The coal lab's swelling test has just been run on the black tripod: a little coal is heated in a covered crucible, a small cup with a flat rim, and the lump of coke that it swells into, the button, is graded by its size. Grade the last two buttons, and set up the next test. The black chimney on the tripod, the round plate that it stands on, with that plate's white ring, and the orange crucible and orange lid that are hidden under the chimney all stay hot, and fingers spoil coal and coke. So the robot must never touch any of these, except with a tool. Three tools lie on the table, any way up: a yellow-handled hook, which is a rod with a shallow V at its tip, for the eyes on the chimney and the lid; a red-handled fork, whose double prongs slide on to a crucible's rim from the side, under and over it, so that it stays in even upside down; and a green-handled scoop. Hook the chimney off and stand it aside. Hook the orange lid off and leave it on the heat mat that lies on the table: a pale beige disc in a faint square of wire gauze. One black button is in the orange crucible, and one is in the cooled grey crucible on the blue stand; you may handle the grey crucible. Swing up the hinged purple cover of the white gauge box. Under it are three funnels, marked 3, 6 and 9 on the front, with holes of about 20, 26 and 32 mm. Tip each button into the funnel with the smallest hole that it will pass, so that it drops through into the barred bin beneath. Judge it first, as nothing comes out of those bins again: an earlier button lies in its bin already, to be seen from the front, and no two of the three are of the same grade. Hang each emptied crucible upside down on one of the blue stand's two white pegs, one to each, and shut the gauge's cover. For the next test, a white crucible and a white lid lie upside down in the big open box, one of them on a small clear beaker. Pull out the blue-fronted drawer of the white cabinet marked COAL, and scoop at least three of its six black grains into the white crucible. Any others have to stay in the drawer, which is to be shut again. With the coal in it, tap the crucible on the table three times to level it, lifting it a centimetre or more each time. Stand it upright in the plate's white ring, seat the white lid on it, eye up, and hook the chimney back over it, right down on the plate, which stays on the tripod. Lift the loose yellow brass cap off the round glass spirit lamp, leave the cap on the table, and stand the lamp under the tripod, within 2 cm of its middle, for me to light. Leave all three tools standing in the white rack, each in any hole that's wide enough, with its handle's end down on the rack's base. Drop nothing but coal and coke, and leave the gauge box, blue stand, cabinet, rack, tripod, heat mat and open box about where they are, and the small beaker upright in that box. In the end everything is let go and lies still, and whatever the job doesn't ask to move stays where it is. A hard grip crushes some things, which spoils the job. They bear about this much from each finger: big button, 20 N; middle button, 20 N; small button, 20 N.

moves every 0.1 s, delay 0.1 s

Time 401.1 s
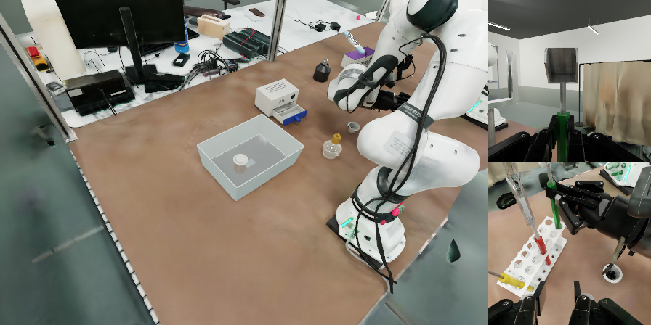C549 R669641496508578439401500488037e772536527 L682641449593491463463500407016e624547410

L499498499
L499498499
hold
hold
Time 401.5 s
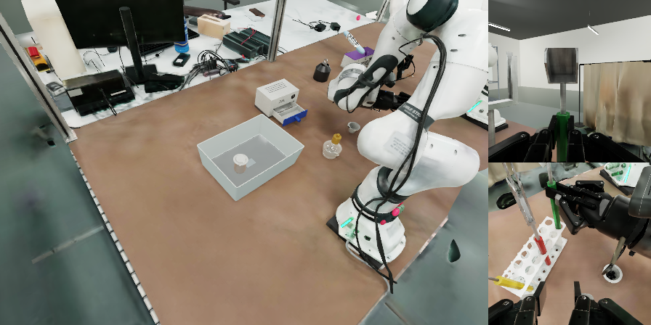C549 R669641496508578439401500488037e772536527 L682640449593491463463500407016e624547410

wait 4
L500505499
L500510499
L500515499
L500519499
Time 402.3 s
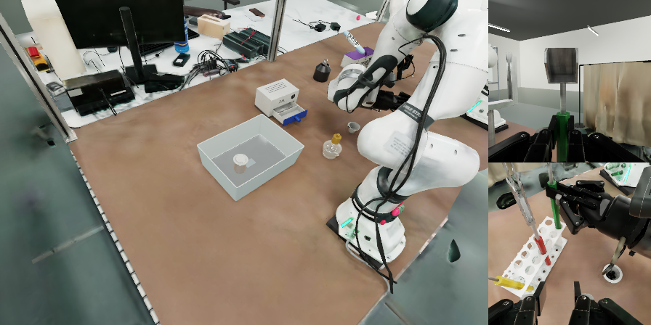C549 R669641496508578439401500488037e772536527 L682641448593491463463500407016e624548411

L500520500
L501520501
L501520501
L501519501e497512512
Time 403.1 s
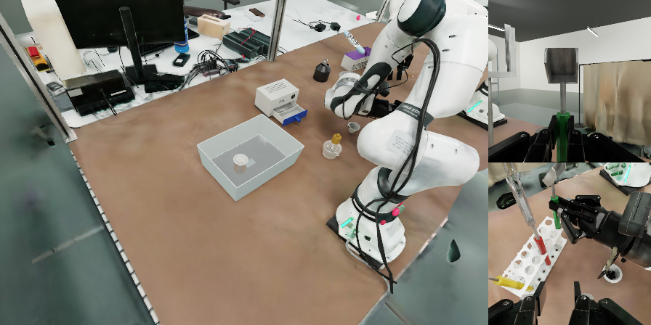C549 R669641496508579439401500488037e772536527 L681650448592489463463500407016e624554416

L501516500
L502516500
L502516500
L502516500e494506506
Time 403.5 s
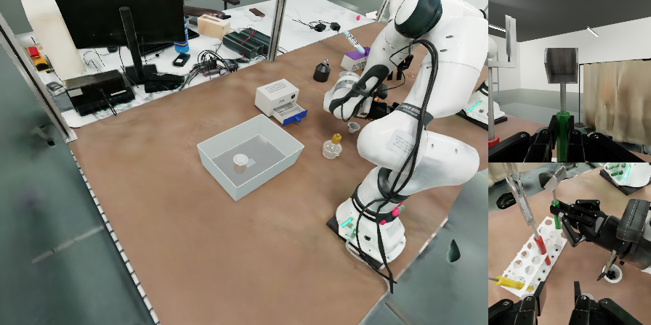C549 R669641496508579439401500488037e772536527 L681653448592489463463500407016e624556418

L501516500e492505506
L501514500
L500510501
L500508501
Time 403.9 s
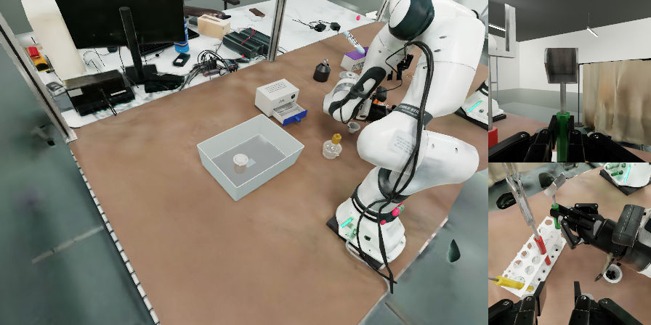C549 R669641496508579439401500488037e772536527 L682656448592489463463499407016e622558420

L501507500
L502507499
L502507499
L502508499
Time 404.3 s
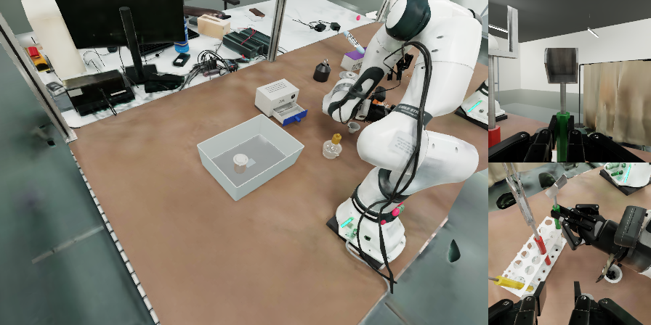C549 R669641496508579439401500488037e772536527 L681656449592488463463499407016e620558420

L502506499
L501504499
L500502499
hold
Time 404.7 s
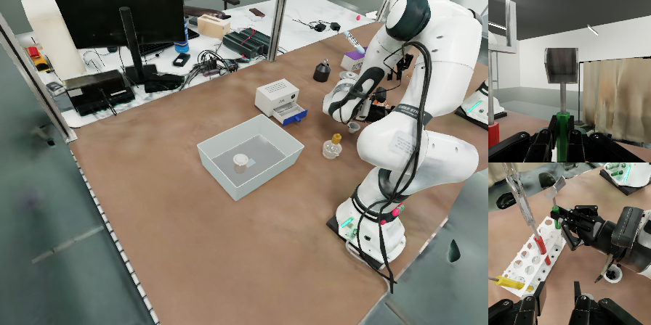C549 R669641496508579439401500488037e772536527 L682657448592490463463499407016e621558420

Le504500499
Le504500499
L500501500500499501520
L500501500500499501520
L500501500500499501520
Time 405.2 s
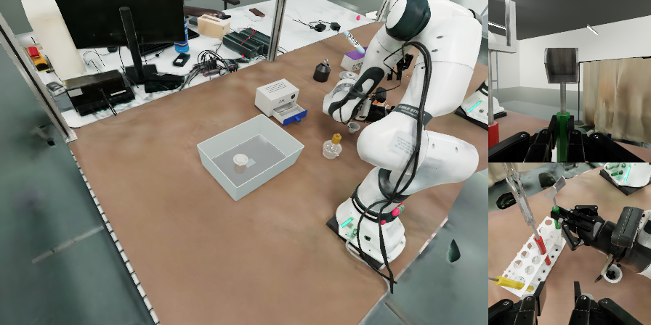C549 R669641496508579439401500488037e772536527 L682657448592490463463499407021e621558420

L500501500500499501511
hold
hold
hold
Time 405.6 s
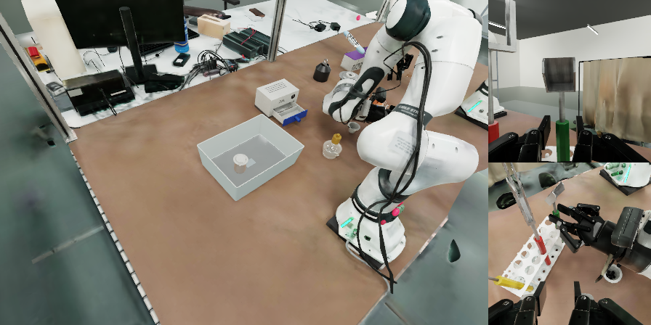C549 R669641496508579439401500488037e772536527 L682657448592490463463499407036e621558420

hold
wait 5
L489497504
L478495509
L467494513
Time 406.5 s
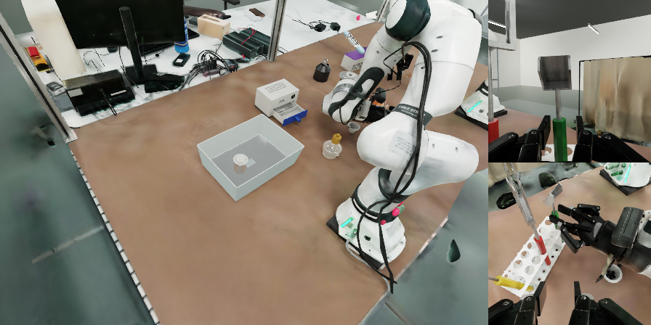C549 R669641496508579439401500488037e772536527 L680658449593491464464499407036e619558421

L460492514
L455495516495504504464
L454500518490505509464e479505505
L466502514490506509466e484505505
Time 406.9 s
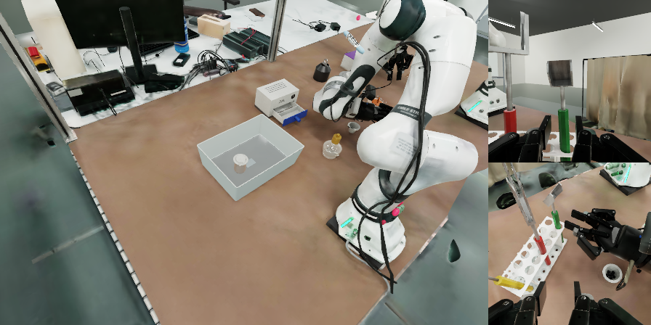C549 R669641496508579439401500488037e772536527 L670658453594493466466497406027e615558421

L471506514487506512481
L473512513484507515500
L473517513481507519500
L470520513480507521500
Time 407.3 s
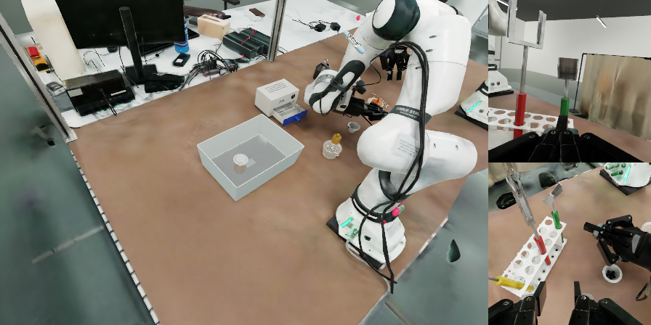C549 R669641496508579439401500488037e772536527 L661659457593500464464482408000e611558421

L468523512480506522500
L467525510479506523500
L468527507479505523500
L469527505480505524500
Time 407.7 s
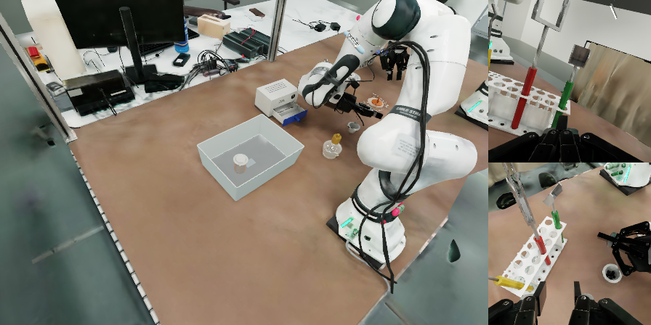C549 R669641496508579439401500488037e772536527 L652662460591512461468459414000e610558421

L471527502480505525500
L471527501481504525500
L471526500481503526500
L470525499481502526500
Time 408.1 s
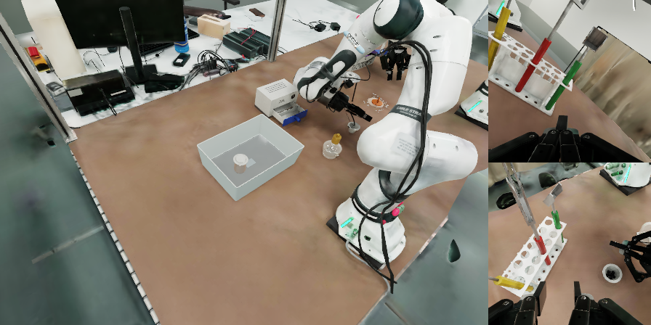C549 R669641496508579439401500488037e772536527 L643668461587524457479439423000e611559422

L469524498482501526500
L468524498482501527500
L468523499483500527500
L468522499483499528500
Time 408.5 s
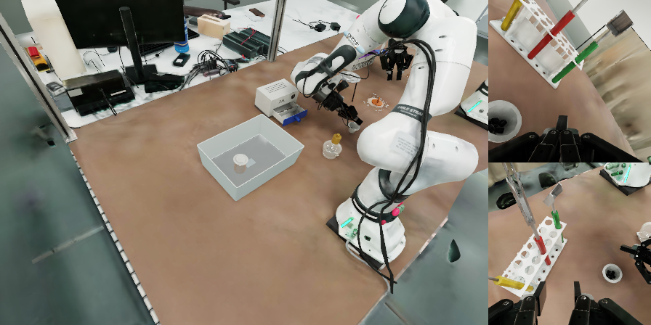C549 R669641496508579439401500488037e772536527 L634673460581537454497425434000e614558421

L467521500484498528500
L467520500485497528500
L466519499486496528500e516502499
L466518499487495529500
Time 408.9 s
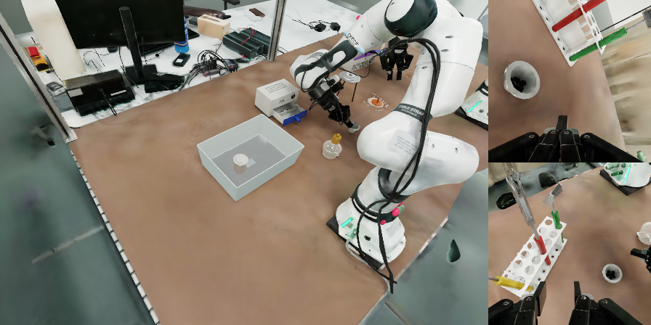C549 R669641496508579439401500488037e772536527 L625678460572550452520419445000e617557420

L466517498488493529500
L467515497489492529500
L467512497490491528500
L468510497490491528500
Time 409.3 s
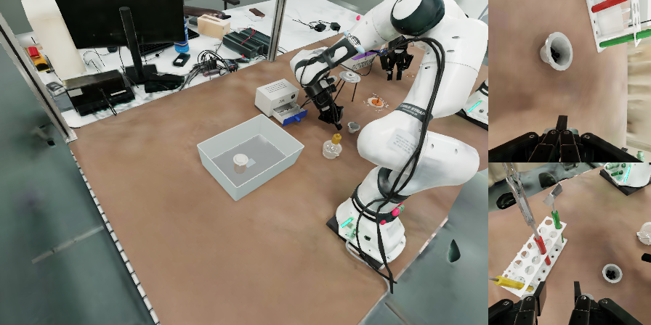C549 R669641496508579439401500488037e772536527 L614684461560565453548424457000e620557419

L468508498492489528500
L468506499493488528500
L469505500495487527500
L470502500496487527500
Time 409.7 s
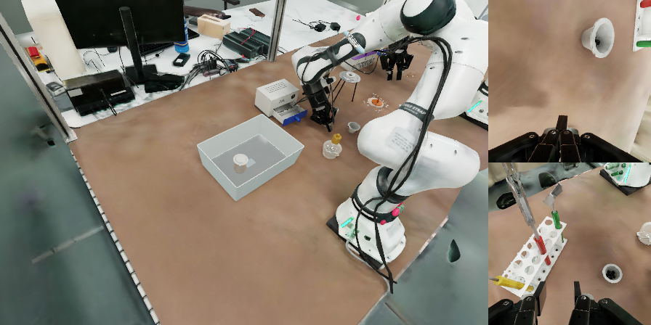C549 R669641496508579439401500488037e772536527 L606687462549575455568435467000e624556418

L471500501498486526500
L472498502499485526500
L474495503500484525500
L475493504501483524500
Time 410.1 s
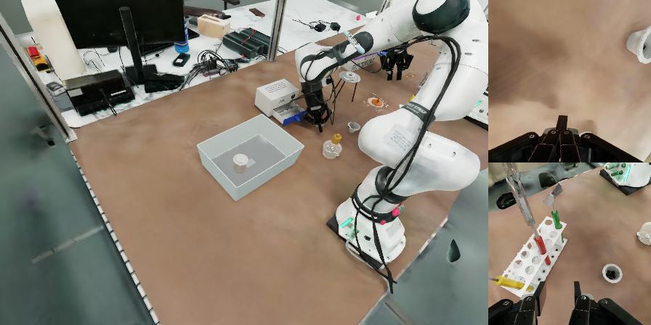C549 R669641496508579439401500488037e772536527 L596689463534586462588457481000e630554415

L477491504503482523500
L479490505504481522500
L482489505506480520500
L485487507508479519500
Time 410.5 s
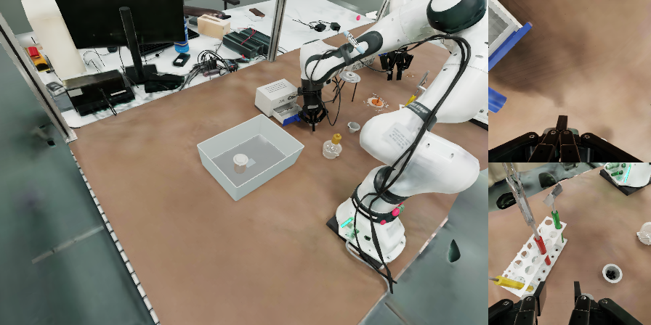C549 R669641496508579439401500488037e772536527 L588689464522593469597476494000e635553411

L489486509511479517500
L492484510513478515500
L496483511514477512500
L497481511515477511500
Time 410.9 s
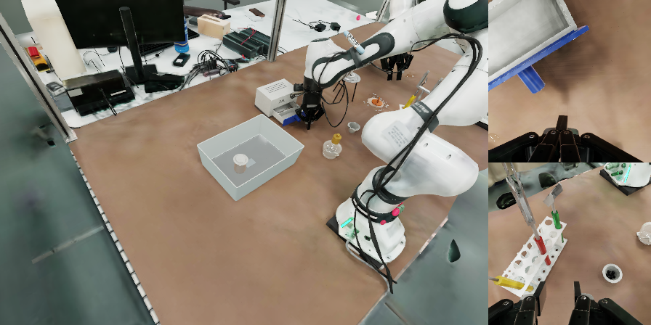C549 R669641496508579439401500488037e772536527 L582687465509598481599494512000e640550406

L499480512517477510500
L500478513518477509500
L502478513519477508500
L503478513519478507500
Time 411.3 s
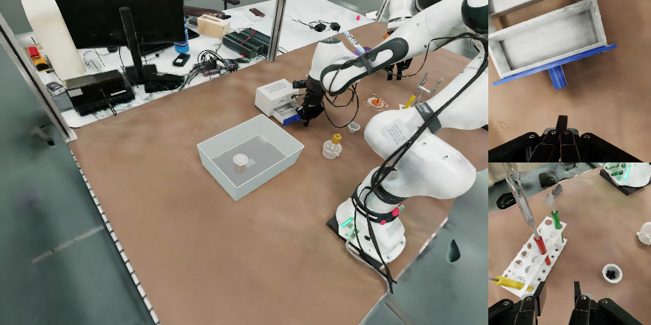C549 R669641496508579439401500488037e772536527 L579684467499600497594502534000e644547399

L503488513518479507500
L503498514517481506500
L504500513513486504500
L505503514508491502500
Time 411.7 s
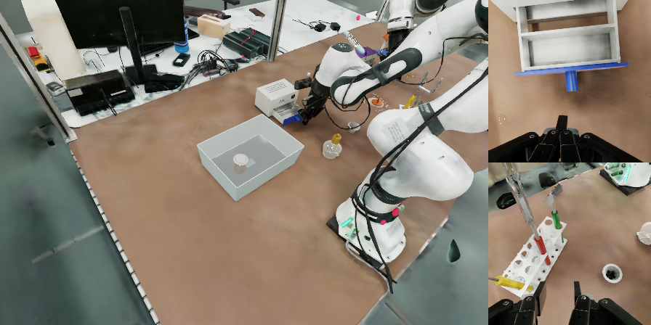C549 R669641496508579439401500488037e772536527 L577683467490599511585503552000e648546394

L506503515506495500500
L505503517505497500500
L504504517504498500500
L503504518504499500500
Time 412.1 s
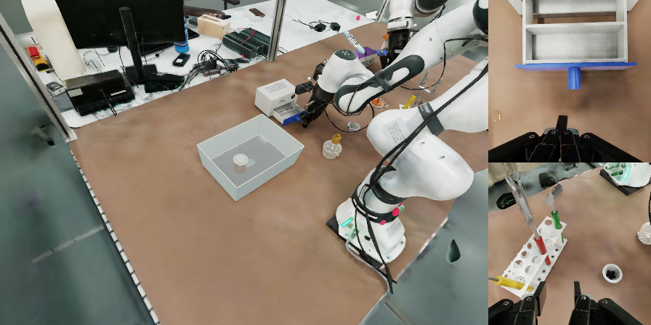C549 R669641496508579439401500488037e772536527 L578686466488598514582502557000e648547395

L503504519504500500500
L502504520504501500500
L502501521503501500500
L501498521503501500500
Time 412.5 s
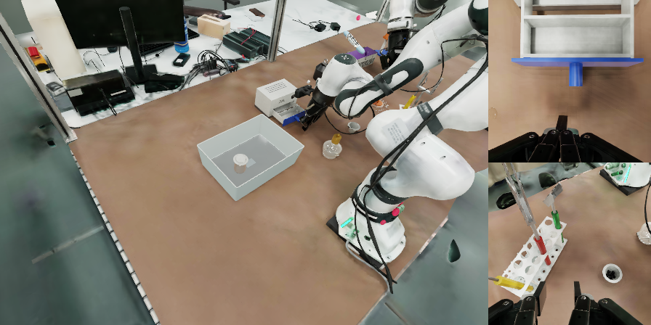C549 R669641496508579439401500488037e772536527 L579689465488598514581501558000e648547396

L501496522503502501500
L501496521503502501500
L502496521503502501500
L501496520503502501500
L501496520503501501500
L501496520503501501500
L501496520503501501500
L501496520503501501500
L501496521503501501500
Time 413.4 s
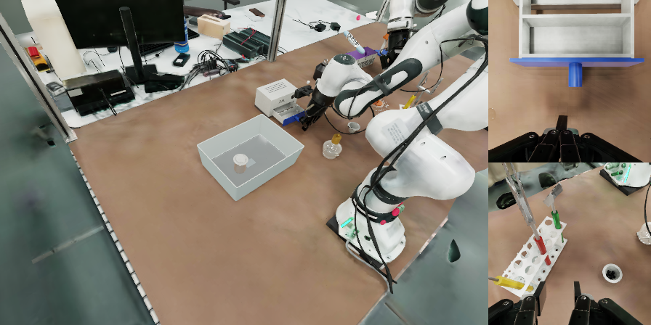C549 R669641496508579439401500488037e772536527 L579689466489598514581501558000e647547397

L500497518503501501500
L499498512
L498500507
L499500505
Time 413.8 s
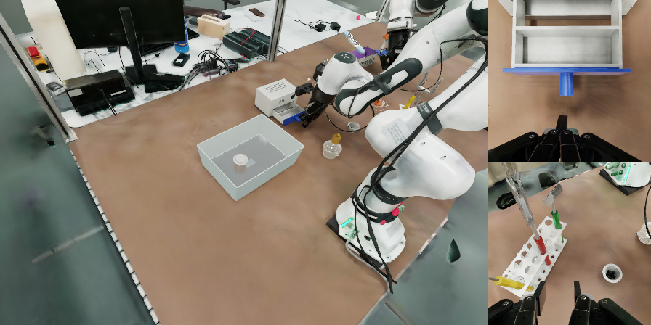C549 R669641496508579439401500488037e772536527 L579689469488598516581500558000e648548397

L499500505
L500500506
L500500506
L500500506
L499500505
L499500505
L499500505
L499500504
L500500504
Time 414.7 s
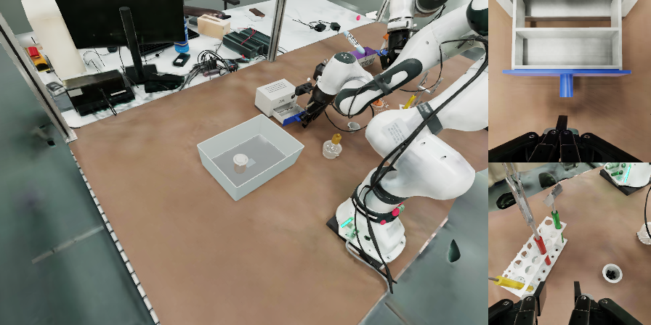C549 R669641496508579439401500488037e772536527 L579689470488598517582500558000e648548397

L500500503
L500500503
L500500503
L500500503
L500500503
L500500503
L500500502
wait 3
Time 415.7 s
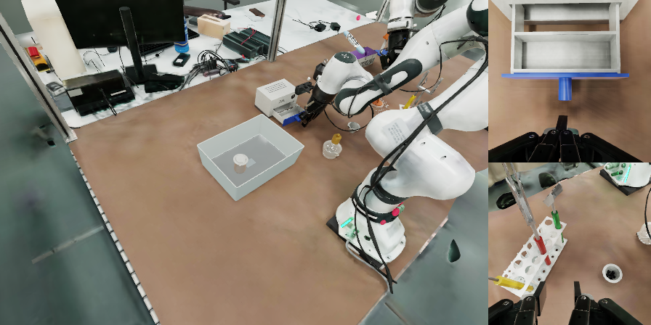C549 R669641496508579439401500488037e772536527 L579688471487598517582500558000e649549398

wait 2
L497500507
L491500514
L486500520
L482501523
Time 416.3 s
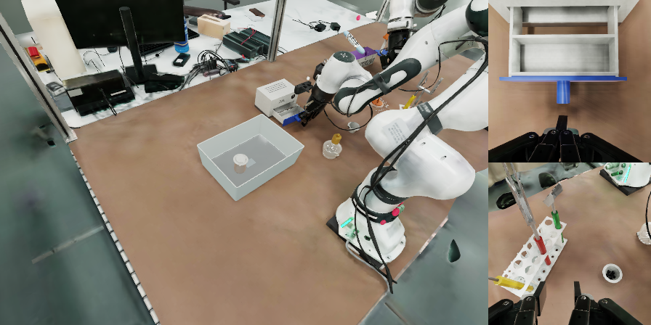C549 R669641496508579439401500488037e772536527 L578688472488598518582499558000e648550399

L481501524
L482502524
L481501524
L481500524
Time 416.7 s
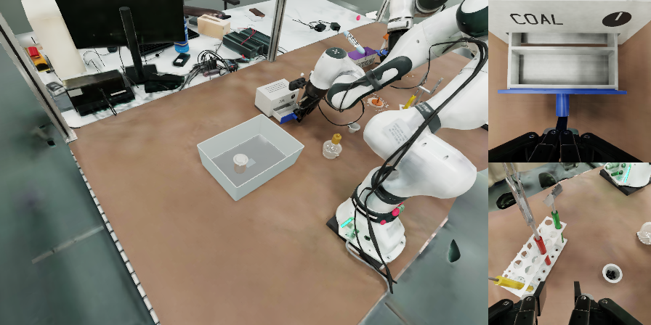C549 R669641496508579439401500488037e772536527 L573689480489598519581498558000e647554404

L481500524498501502500
L482500522497502502500
L486500517497501502500
L487499514
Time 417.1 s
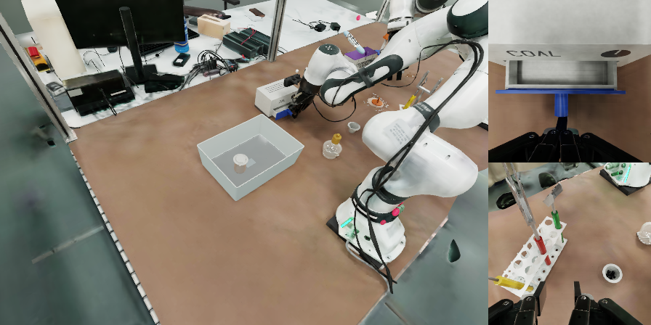C549 R669641496508579439401500488037e772536527 L569689487489598519582498557000e646557409

L489499511
L491499509
L492499508
L492498507
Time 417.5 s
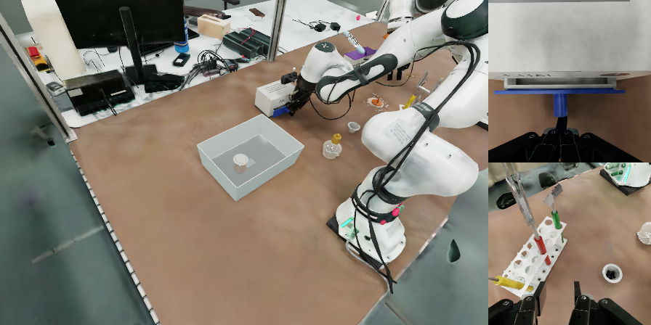C549 R669641496508579439401500488037e772536527 L567689490489598518582498557000e645560411

L493498505
L493498506
L492498506
L493498505
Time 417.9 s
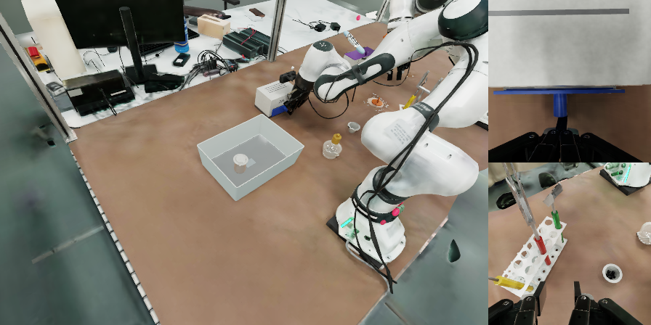C549 R669641496508579439401500488037e772536527 L565689492489598518583499556000e644561413

L494498503
L495498502
L495497502
L495497502
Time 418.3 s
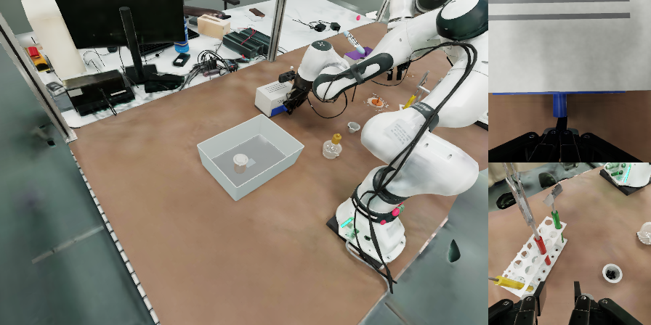C549 R669641496508579439401500488037e772536527 L565689492489598518583499556000e644561413

L495497502
L495497502
L495497502
L495497502
